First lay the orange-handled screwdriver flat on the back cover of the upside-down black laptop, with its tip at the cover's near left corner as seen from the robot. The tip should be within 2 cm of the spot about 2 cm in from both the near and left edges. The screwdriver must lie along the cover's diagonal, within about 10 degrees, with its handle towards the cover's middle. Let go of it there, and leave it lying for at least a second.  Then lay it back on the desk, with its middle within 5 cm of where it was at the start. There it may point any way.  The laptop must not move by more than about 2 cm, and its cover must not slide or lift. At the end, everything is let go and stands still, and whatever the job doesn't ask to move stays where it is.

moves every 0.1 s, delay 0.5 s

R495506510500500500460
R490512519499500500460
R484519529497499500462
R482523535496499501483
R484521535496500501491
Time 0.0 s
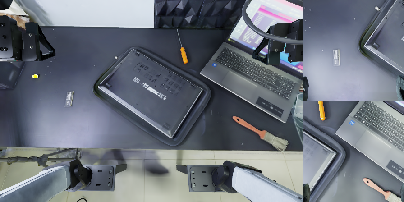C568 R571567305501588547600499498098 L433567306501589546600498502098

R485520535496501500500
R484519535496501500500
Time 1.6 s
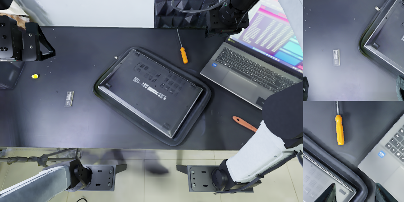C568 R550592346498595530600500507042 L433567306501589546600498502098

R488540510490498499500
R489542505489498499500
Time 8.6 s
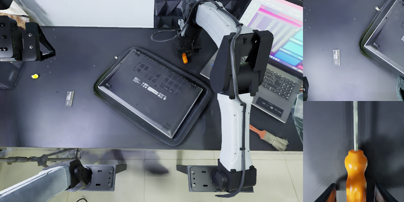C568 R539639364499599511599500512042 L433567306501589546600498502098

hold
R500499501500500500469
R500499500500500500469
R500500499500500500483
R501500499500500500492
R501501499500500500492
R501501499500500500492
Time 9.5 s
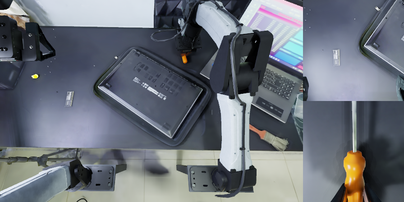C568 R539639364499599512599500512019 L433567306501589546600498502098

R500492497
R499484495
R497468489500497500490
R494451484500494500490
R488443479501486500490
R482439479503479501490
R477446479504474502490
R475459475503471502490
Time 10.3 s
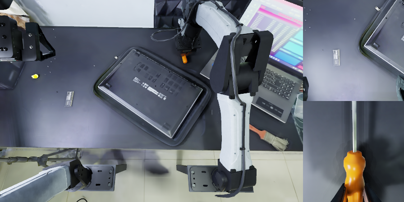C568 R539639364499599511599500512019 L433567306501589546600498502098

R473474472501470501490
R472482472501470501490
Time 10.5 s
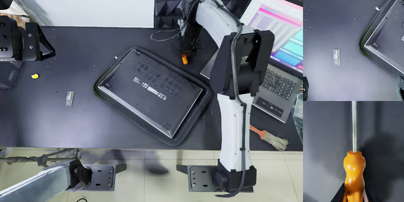C568 R538636361499600508599500515019 L433567306501589546600498502098

R470483476503470502490
R470482478504470503490
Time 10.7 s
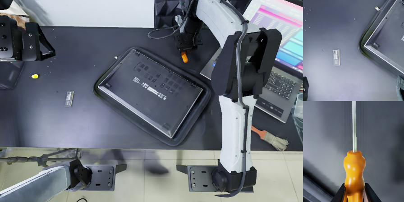C568 R535629359498600509597500524019 L433567306501589546600498502098

R469479481506470504490
R469479482506470504490
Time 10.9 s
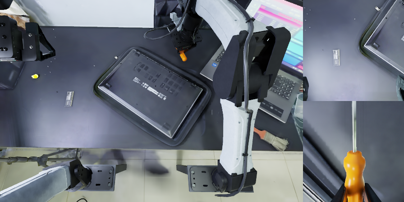C568 R531624354496600509593500537019 L433567306501589546600498502098

R469480481505470504490
R469481480505470504490
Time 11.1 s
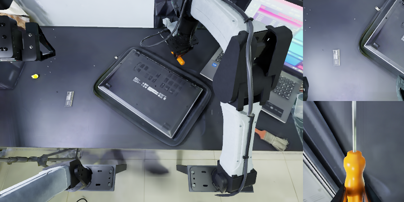C568 R527625349496600505587501550019 L433567306501589546600498502098

R469483479504470504490
R469483478504470504490
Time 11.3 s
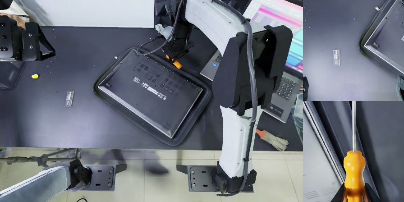C568 R523625345495600503579502562019 L433567306501589546600498502098

R469483479504470504490
R469484478504470504490
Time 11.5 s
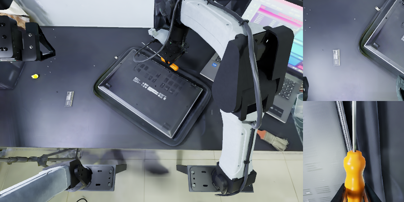C568 R518624341494600503569502572019 L433567306501589546600498502098

R470487477503470504490
R471490478503471505490
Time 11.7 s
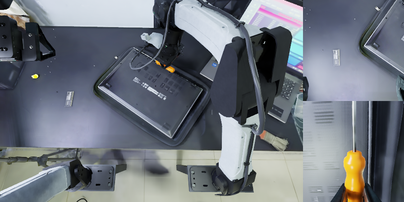C568 R514624337493600502558503582019 L433567306501589546600498502098

R480490485503479505490
R484494490503485505490
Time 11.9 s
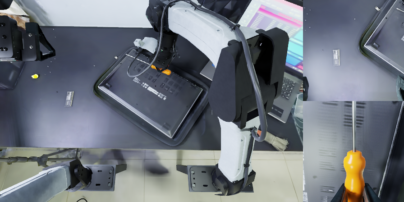C568 R509624334492600501545503589019 L433567306501589546600498502098

R487496493503490505490
R487497494504492504490
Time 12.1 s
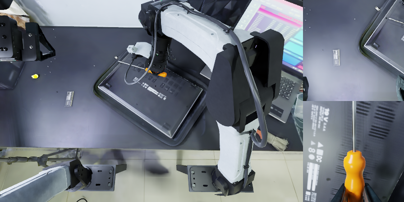C568 R504624330492600499532503595019 L433567306501589546600498502098

R486496494503493504490
R487493497504494505490
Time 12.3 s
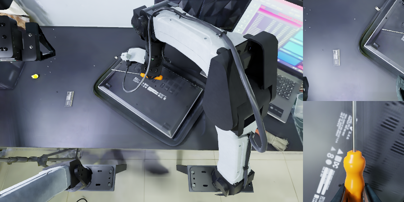C568 R500626326492600497518504598019 L433567306501589546600498502098

R490490500504495505490
R494492500503497504490
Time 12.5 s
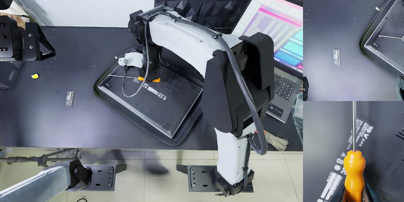C568 R499627324491600497512504599019 L433567306501589546600498502098

R494492501503497504490
R495494500502498504490
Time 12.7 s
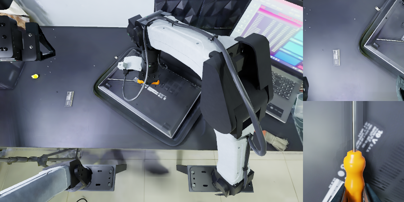C568 R497630323492600496509505600019 L433567306501589546600498502098

R495497500502498504490
R496497500502498503490
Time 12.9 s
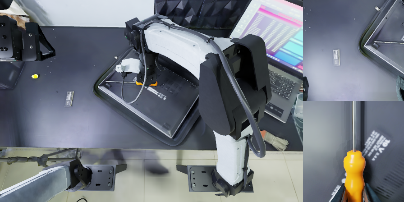C568 R496631322491600496506504600019 L433567306501589546600498502098

R496497499501498503490
R496497499501498502490
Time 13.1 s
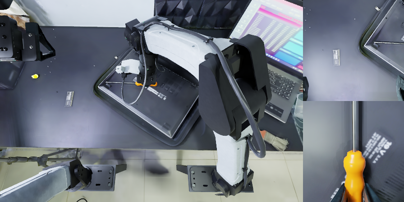C568 R496631322491600497506504600019 L433567306501589546600498502098

R497497499
R497497499
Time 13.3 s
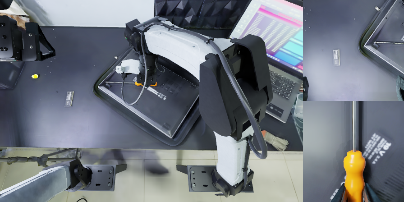C568 R496632322490600498506503600019 L433567306501589546600498502098

R497497499
R497497499
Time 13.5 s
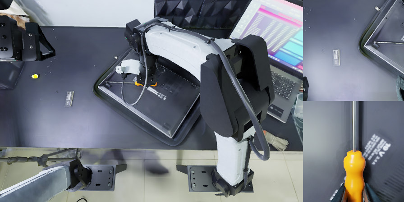C568 R495632322490599498505502600019 L433567306501589546600498502098

R497497499
R497497499
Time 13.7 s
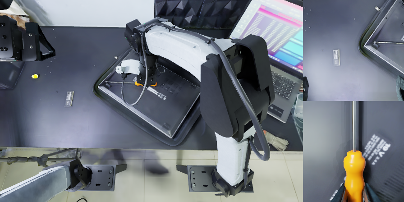C568 R495632322490599498505502600019 L433567306501589546600498502098

R498497500
R498497500
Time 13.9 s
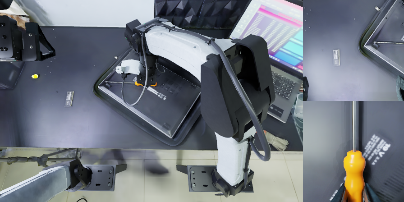C568 R495632322489599499505502600019 L433567306501589546600498502098

R499497500
R499497500
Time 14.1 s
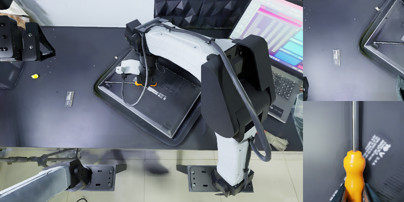C568 R495632322489599499504502600019 L433567306501589546600498502098

R499497500
R500498500
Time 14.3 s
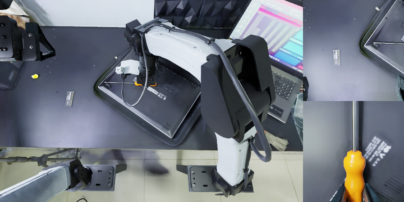C568 R495632322489599499504501600019 L433567306501589546600498502098

R500498500
R500498501
R501498501
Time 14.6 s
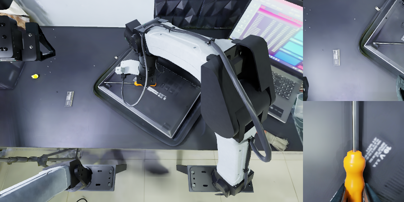C568 R495632322489599499503502600019 L433567306501589546600498502098

R501498501
R501498501
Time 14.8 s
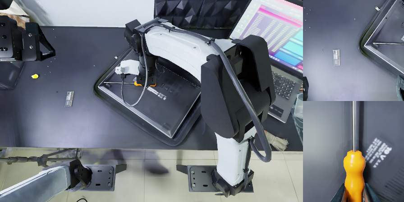C568 R494632322488599499503502600019 L433567306501589546600498502098

R501498501
R501498501500500500523
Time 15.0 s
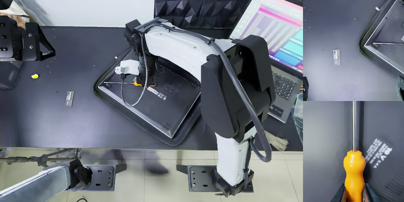C568 R494632322488599498503502600019 L433567306501589546600498502098

R501498501500500500523
R500498501500500500516
R500498501
R500498501
hold
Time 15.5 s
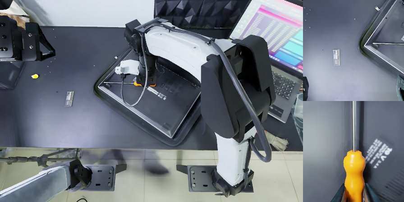C568 R494632322488599498503502600022 L433567306501589546600498502098

R501494501
R500488501
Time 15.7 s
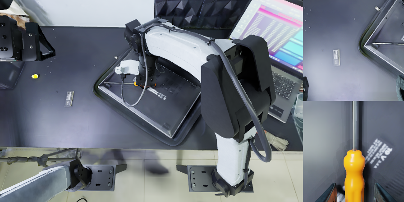C568 R494632322488599498503502600041 L433567306501589546600498502098

R500478501
R501472500
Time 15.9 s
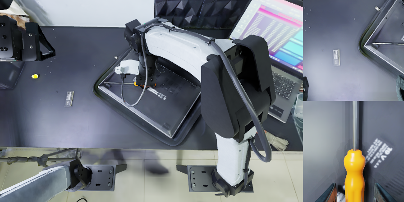C568 R494631322488599498503502600041 L433567306501589546600498502098

R502473498
R504477496
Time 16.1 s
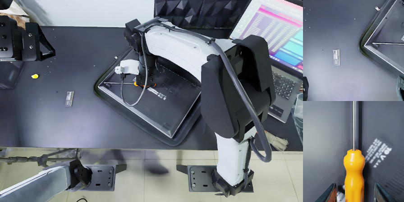C568 R494631322488599498503502600041 L433567306501589546600498502098

R504488495
R504497495
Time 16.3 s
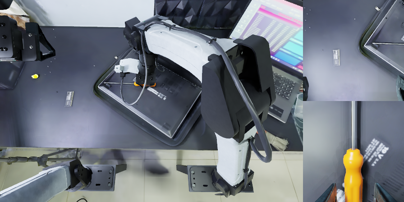C568 R494629322488599499503502600041 L433567306501589546600498502098

R504502496
R503502497
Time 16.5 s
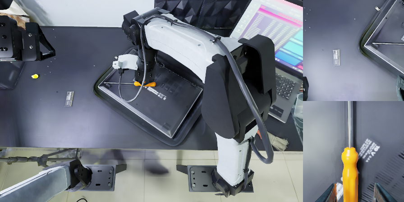C568 R493624323487599500503501600041 L433567306501589546600498502098

R502502499
R502502499
